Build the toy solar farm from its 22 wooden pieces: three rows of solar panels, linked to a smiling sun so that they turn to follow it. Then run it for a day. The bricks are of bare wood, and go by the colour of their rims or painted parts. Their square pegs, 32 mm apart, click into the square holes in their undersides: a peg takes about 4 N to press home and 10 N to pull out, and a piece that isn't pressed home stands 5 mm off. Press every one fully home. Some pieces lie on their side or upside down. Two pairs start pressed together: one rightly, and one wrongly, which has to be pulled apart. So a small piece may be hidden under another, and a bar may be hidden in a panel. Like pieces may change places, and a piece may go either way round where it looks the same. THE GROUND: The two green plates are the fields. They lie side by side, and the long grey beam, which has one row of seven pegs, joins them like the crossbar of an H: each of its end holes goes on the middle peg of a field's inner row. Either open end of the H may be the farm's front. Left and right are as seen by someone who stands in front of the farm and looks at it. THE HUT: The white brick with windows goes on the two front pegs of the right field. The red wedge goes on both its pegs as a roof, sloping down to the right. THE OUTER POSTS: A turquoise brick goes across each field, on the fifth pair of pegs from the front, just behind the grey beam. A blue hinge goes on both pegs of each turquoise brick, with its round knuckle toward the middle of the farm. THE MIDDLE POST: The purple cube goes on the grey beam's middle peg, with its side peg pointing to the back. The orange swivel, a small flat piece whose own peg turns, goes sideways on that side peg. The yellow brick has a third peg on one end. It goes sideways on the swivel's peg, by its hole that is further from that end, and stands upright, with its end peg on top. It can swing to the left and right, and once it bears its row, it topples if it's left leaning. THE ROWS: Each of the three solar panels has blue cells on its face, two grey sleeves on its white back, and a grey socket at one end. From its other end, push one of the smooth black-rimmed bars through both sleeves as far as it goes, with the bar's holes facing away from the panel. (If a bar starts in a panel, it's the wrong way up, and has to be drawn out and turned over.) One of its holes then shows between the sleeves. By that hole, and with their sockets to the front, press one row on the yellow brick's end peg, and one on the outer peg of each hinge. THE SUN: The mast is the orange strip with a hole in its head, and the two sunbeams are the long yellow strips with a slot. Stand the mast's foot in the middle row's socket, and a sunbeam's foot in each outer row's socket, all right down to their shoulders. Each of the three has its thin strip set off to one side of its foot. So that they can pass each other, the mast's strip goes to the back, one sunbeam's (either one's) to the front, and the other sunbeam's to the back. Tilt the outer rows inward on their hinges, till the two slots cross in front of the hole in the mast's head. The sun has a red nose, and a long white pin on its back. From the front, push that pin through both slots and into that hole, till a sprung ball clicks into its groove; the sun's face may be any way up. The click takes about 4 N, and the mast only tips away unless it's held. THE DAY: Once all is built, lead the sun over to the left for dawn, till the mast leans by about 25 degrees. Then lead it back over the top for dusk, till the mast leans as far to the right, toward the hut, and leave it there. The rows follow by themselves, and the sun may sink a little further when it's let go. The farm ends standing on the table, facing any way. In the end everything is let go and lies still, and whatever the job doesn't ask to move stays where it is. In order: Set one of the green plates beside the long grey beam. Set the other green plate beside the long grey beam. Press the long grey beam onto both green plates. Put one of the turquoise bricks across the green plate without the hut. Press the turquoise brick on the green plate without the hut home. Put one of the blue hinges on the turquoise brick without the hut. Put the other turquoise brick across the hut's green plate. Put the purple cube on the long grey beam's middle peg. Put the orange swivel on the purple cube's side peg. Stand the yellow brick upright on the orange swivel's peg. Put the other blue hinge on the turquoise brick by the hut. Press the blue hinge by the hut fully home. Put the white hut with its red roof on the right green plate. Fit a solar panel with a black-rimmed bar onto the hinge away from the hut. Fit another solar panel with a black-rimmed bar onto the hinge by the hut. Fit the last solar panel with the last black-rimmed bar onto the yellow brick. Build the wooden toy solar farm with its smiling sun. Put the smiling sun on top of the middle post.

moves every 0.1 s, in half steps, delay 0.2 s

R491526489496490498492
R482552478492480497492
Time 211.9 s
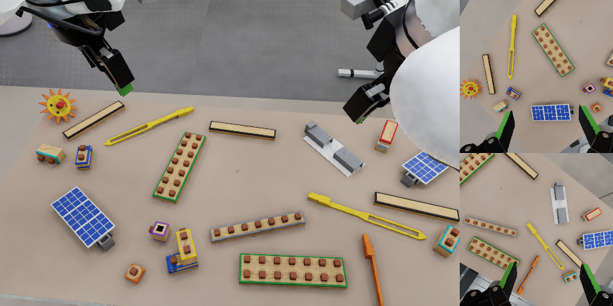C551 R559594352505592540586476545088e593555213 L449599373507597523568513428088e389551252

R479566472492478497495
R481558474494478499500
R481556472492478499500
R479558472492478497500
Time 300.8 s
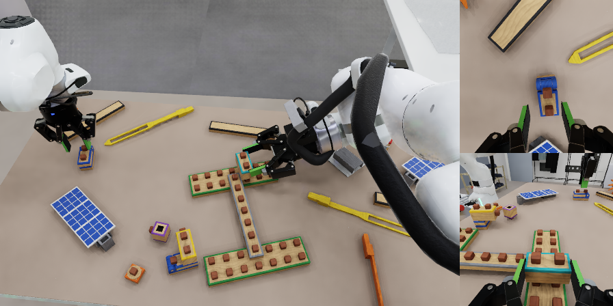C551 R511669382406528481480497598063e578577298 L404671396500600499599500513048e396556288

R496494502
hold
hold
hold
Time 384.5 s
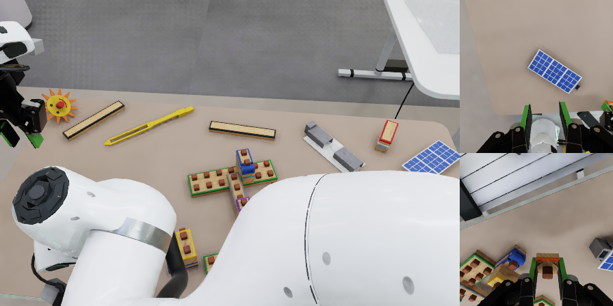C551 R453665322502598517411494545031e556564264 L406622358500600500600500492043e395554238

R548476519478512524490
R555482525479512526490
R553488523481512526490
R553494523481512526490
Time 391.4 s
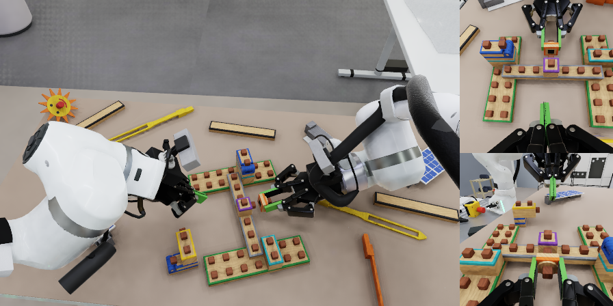C551 R520672356405523479478499598031e588567289 L487660349564574518530497405000e388551265

L515506505
L512508501502504498500
L518514498
L516512502
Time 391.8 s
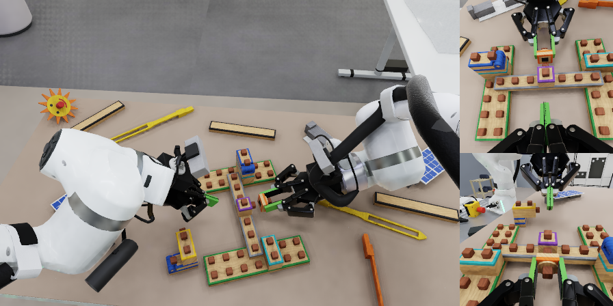C551 R520672356405523479478499598031e588567289 L492663350567572516525498403000e393551268

L512508503502502498500
L510508501
L512510499500502498500
L512508501
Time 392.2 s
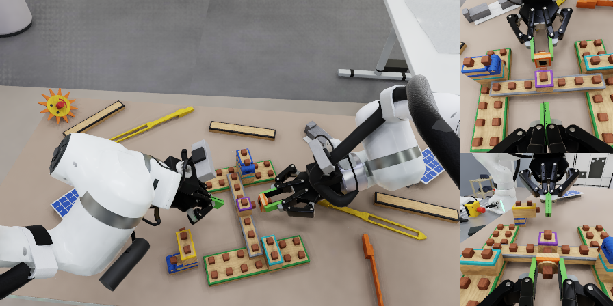C551 R520672356405523479478499598031e588567289 L495666350568571516523499403000e397551270

L508504501
hold
hold
hold
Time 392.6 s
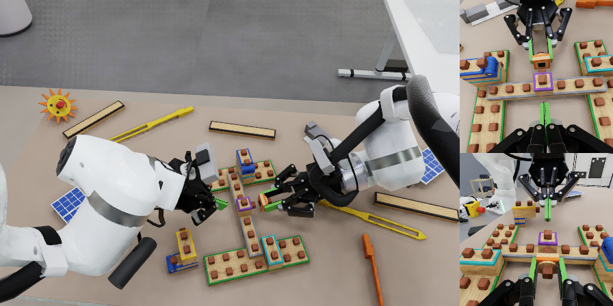C551 R520672356405523479478499598031e588567289 L497667350569571515522499402000e399552271

hold
R496500498 L510510503502502500500
R492502497498500502490 L519518506
R490502497 L521522508
R492502499 L517516506502500498500
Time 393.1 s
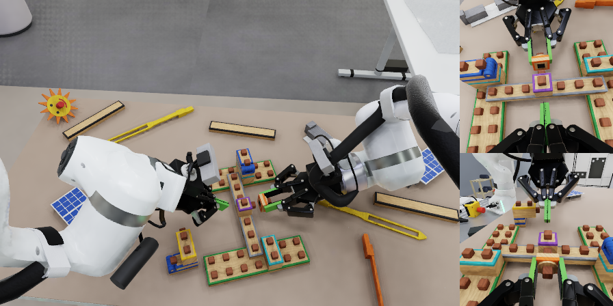C551 R520672355405523479478499598031e588567288 L498668350569571515521500402000e400552272

R496502500 L508506501
R496502502 L506508501
R496502500 L510510501
R494502501 L512512503
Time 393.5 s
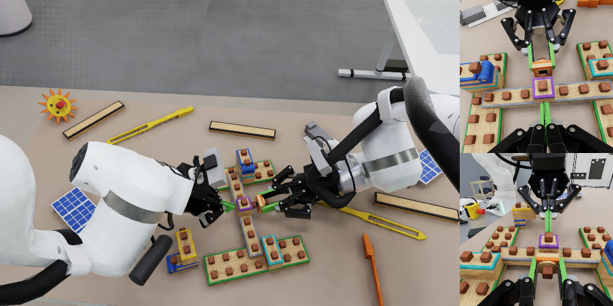C551 R518672355405522479478500598031e588567289 L501671351570570515521500402000e405553274

R492502501 L510510501
R492502501 L506504503
R492502499 L502502502
R490502499
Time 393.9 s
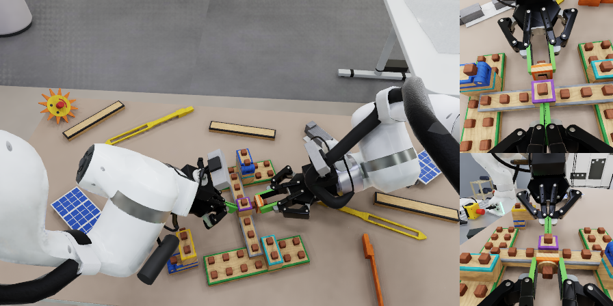C551 R517672355405522479478499598031e587567289 L503673351570570515521500402000e407554275

R492502499
R492500499
R496498498
hold
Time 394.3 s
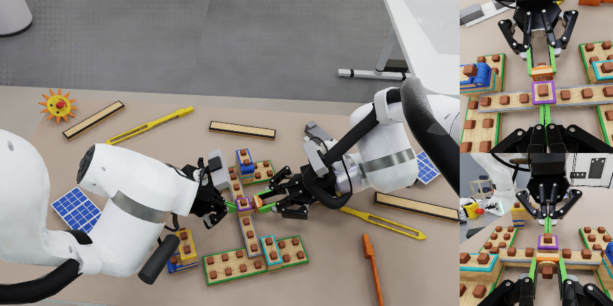C551 R517673355405523479478499598031e587567289 L503673351570570515521501402000e408554275

hold
R494498501498500502490
R490498499
R484498498
R481498496
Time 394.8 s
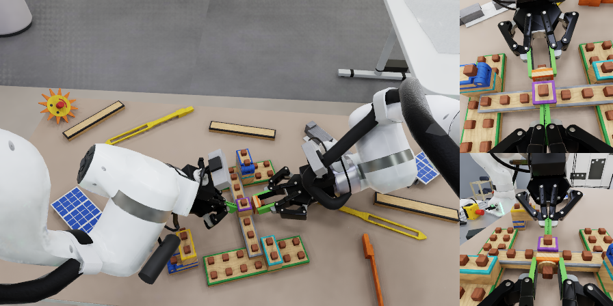C551 R516673354405522479479500598031e587567289 L503673351570570515521500402000e408554275

R481498496
R485498495 L504498498
R492500497 L504498498
R498500498 L504498498
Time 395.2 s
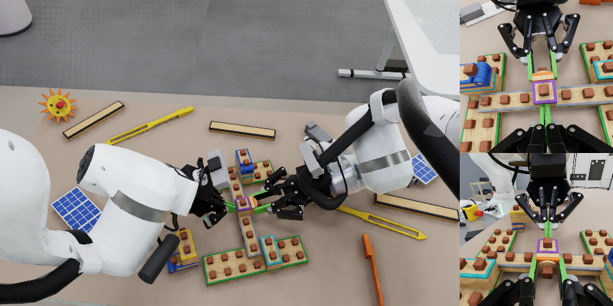C551 R514672354405521479479500598031e587567289 L503673351569570516521501402000e408554276

R504500500 L504498498
R504500500 L504498498
R506500501 L504498498
R506500501
R504500502
hold
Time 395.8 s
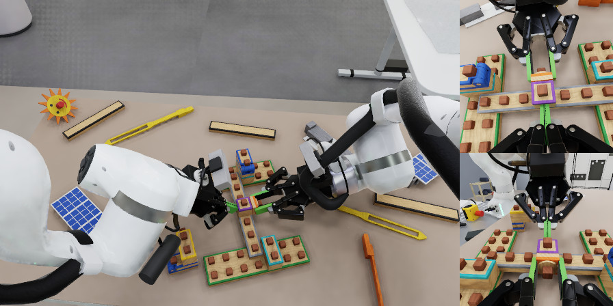C551 R515672354405521479479500598031e587567289 L503673351570570515521500402000e408554275

hold
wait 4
R500500500500500500517 L492496501
R500500498500500500517 L488490499
R500500498500500500517 L473474495
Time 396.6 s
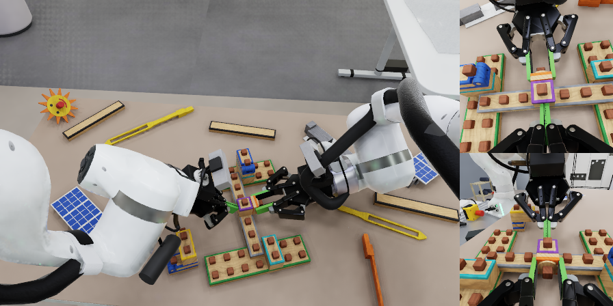C551 R515672354405522479478500598031e587567289 L503673351570570515521500402000e407554275

R500502500500502500510 L463464490
R506500501 L457458488
R510498501 L457460488
R524494504 L451462493494494505540
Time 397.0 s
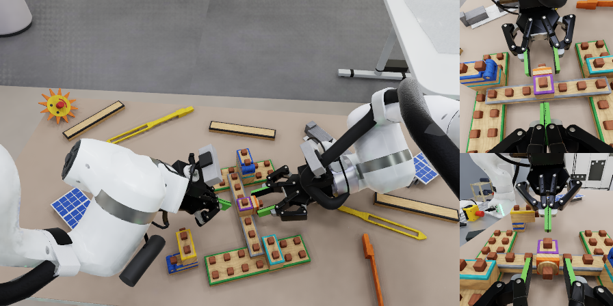C551 R515672354405521479479500598047e587567289 L498667350570570516521501402000e400552272

R535492504 L445462494491486507540
R545488507 L441466496489478509540
R549486509 L439472496487472511531
R524476502493506487500 L438476500485470512522
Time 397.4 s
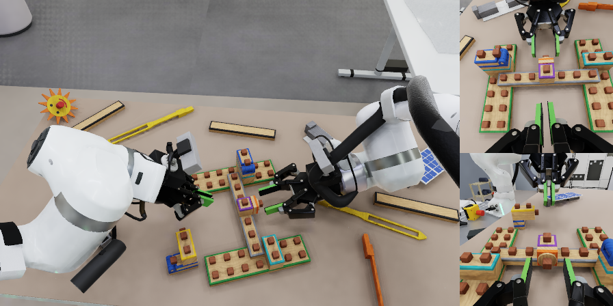C551 R521671356404521480479500598047e589567288 L488659349567572517529496404016e388551264

R497466494485514473500 L436476503485470512513
R477458488485516467500 L436476501485470512500
R481460488483516468500 L436478501485470514500
R491470493481518470500 L436476501485470514500
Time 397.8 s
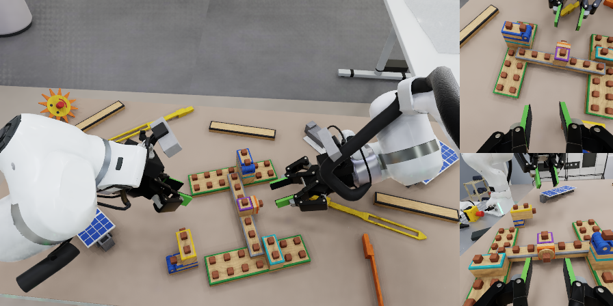C551 R525665357406531484486509599047e590562280 L475654350557579523550489414043e380551253

R489468491483518470500 L436476501483470512500
R478468486485516469500 L438476500483470512500
R474472487483516470500 L438476502485470514500
R472482485483518470500 L438474504485470514500
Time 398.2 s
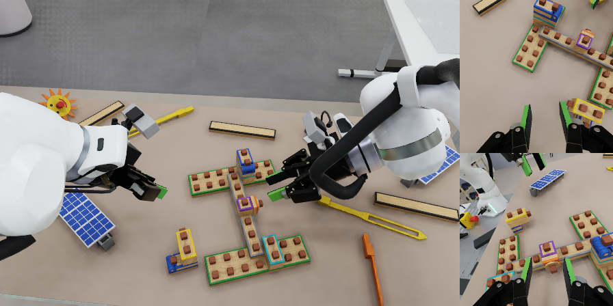C551 R521657355414550490503524597047e589555265 L461649350545586525569484430043e381554238

R470484483483518470500 L436474503485470512500
R468488479483516470500 L436476503485470512500
R468490483483516470500 L436476503485470514500
R468494485483518470500 L438476502485470514500
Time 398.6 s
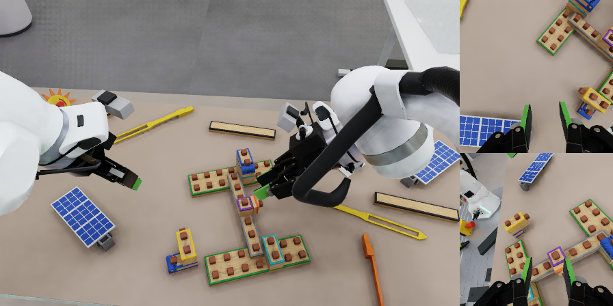C551 R515653352425566493522534592047e589552255 L448644351532592523585483450043e385557229

R464494484485518469500 L436474503483470512500
R464496482485516469500 L438476500483470512500
R466498483483516470500 L438474502485470514500
R466502485481516470500 L438474504485470514500
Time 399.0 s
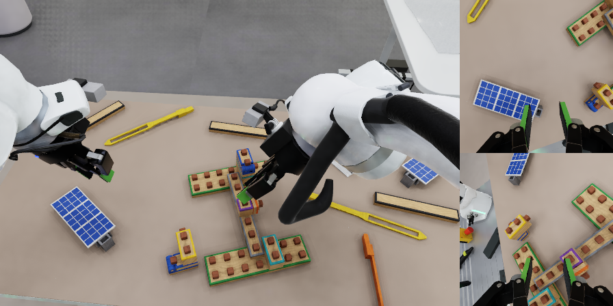C551 R508651348441580492541538583047e587552252 L435639351520596518595485472043e390558226

R464502486483516470500 L438476504485470512500
R462502486483516470500 L438476504483470512500
R462500484483516470500 L438474504483470512500
R464502486483516470500 L438472504485472512500
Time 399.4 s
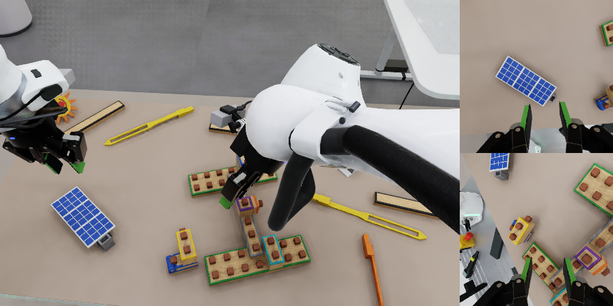C551 R500651344458590487559538571047e584553255 L422634352509599510600491497043e395557227

R465502488483518470500 L438474504487474511500
R462502484483518470500 L464486502493486507500
R462502486483516470500 L490496501
R462504486481516470500
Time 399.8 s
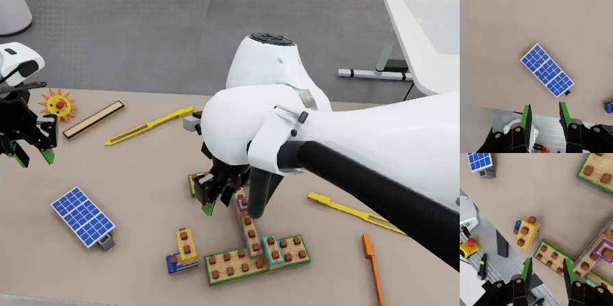C551 R493652340477595479576531557047e578556263 L410629352501600501599499516043e398556232

R462504486481516470500
R462506486483516470500
R460506484483516470500
R464512486483514472500
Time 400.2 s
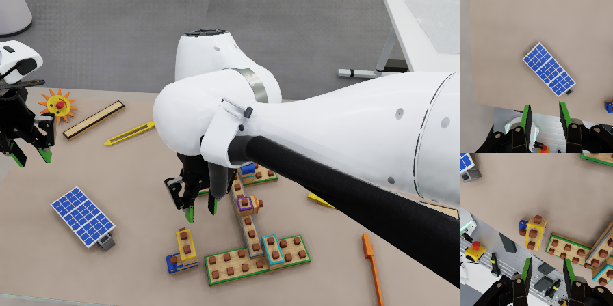C551 R485653336495594468588520543047e569563274 L409628352501600501599499517043e398556233

R473516493485512475500
R481512496490510483500
R489510493493506491500
R495510492495504494500
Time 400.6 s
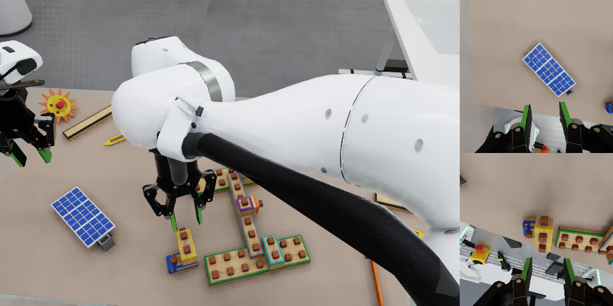C551 R479656333509590457595506532047e560572284 L409628352501600501599499517043e398556232

R497514492497502494500
R493514493498502496500
R493510493498502496500
R495512494498502496500
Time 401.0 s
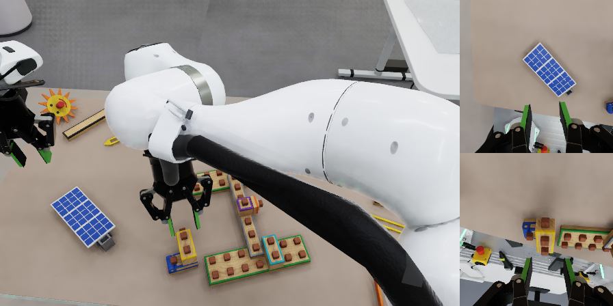C551 R478658332512588454596502529047e557576286 L409628352500600501599499517043e398556232

R498510496498502496500
R498506496
hold
hold
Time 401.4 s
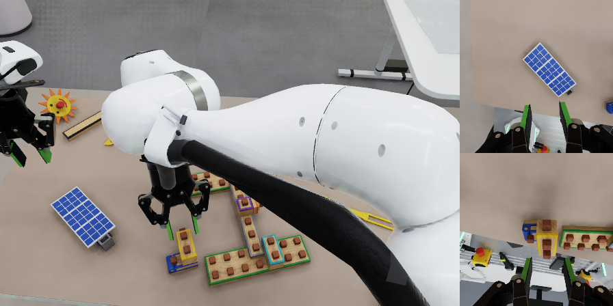C551 R477661330513587453596500527047e556577287 L409628352500600501599499517043e398556232

hold
R503522486
R505546473
R505552471
R504536479
R503516490
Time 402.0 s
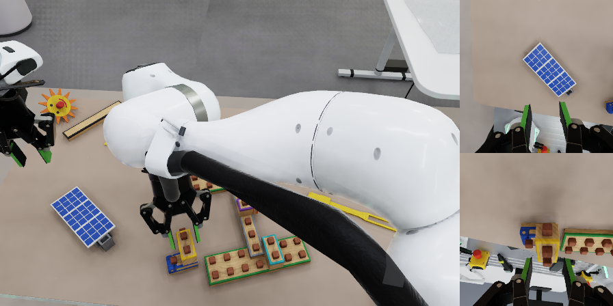C551 R478667327514587452596499527047e556577286 L409628352500600501599499517043e398556232

R503514492
R501510494
R500506496
R500500498498498502493
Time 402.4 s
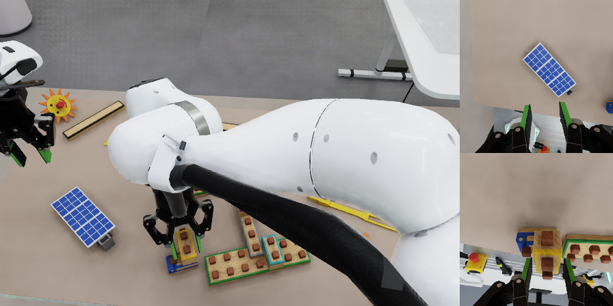C551 R479671325514587452596499527047e556575285 L409628352500600501599499517043e398556232

R500502498498498502493
R500502498500500500460
R500502498500500500460
R498502498500500500463
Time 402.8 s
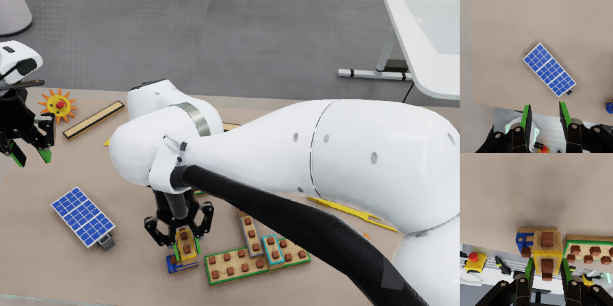C551 R479671325514587452596500528038e556575285 L409628352500600501599499517043e398556232

R500502498500500500468
R500494498500500500468
R500486500500500500468
R500450500
R500416500
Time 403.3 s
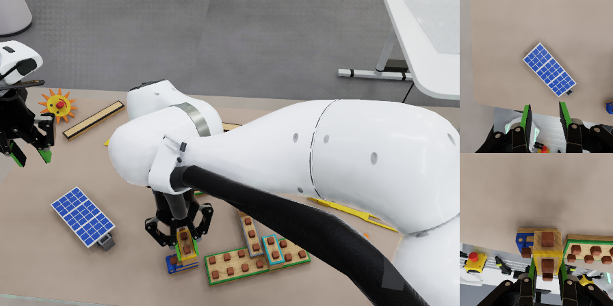C551 R479671324514587452596500528032e557575284 L409628352500600501599499517043e398556232

R500438500
R502482498
R500516500
R498504502
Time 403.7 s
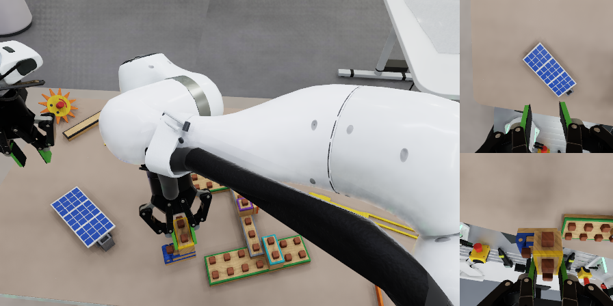C551 R479659324514587453596500528032e558573283 L409628352500600501599499517043e398556232

R500492502
R502496498
hold
hold
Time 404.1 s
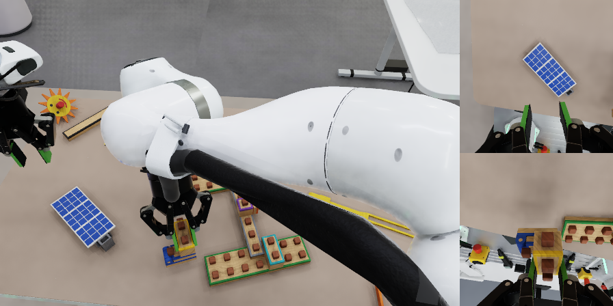C551 R479660324514587452596500528032e558573283 L409628352500600501599499517043e398556232

hold
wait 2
R511490511500516500490
R522482522500532500490
R533478527500538502490
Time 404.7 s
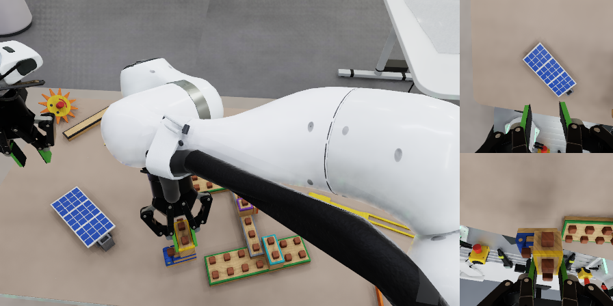C551 R479660325513587452597500526032e558573283 L409628352500600501599499517043e398556232

R528482521500536500490
R522484518500534500490
R524482522500536500490
R531482525500538500490
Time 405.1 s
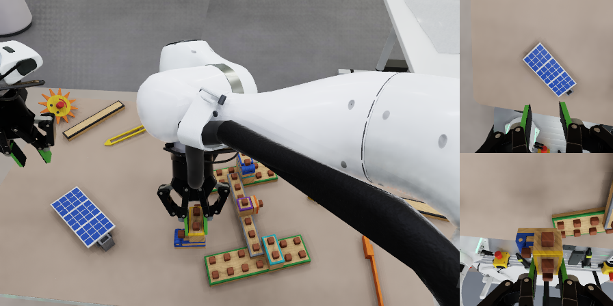C551 R485656330500587450600500499032e565568281 L409628352500600501599499517043e398556232

R528482521500536500490
R524484522500534500490
R524482522500536500490
R529482523500536500490
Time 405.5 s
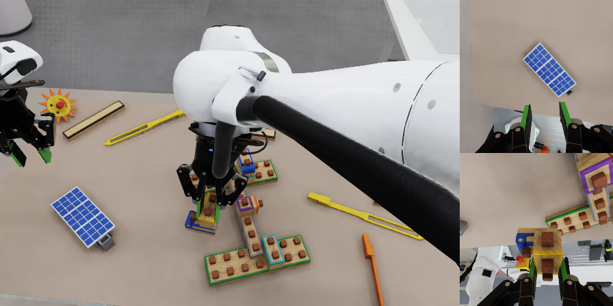C551 R491651336486587452596500472032e571563277 L409628352500600501599499517043e398556232

R528482521500536502490
R526482521500536500490
R526482521500536500490
R525482524500536500490
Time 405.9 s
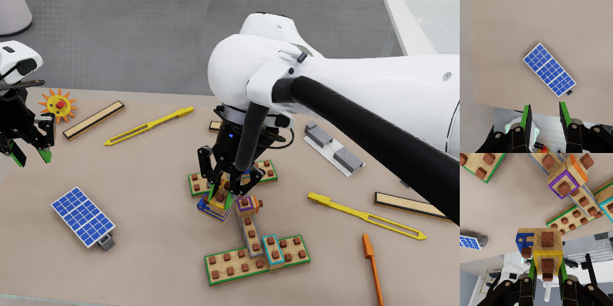C551 R496647341473587458585500447032e576559272 L409628352500600501599499517043e398556232

R525482524500536500490
R527482523500536500490
R527482523500536500490
R529482523500536500490
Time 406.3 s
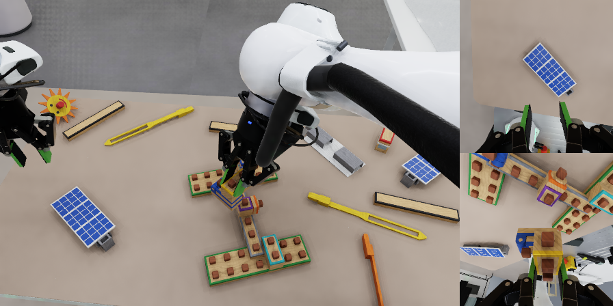C551 R502643346463587466567499426032e581556266 L409628352500600501599499517043e398556232

R527482523500536500490
R522482522500532500490
R520486516500528500490
R515490513500522500490
